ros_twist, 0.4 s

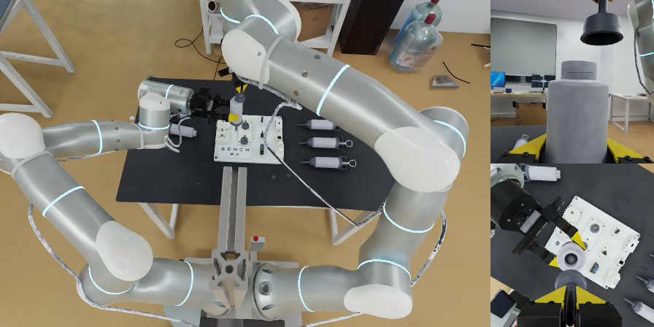R 547 43 386, 0 1 -100, 50 -86 0, 6. L 568 55 245, -17 -99 0, -99 17 0, 43. Camera -95 20 1034, 49 0 -87, 4 -100 3

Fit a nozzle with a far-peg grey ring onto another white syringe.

right_twist: {linear: {x: 0.010, y: 0.006, z: -0.007}, angular: {x: 0.00, y: 0.00, z: 0.00}}
right_gripper: {position: 0.000}
left_twist: {linear: {x: 0.001, y: 0.000, z: 0.000}, angular: {x: 0.00, y: 0.00, z: 0.00}}
left_gripper: {position: 0.028}
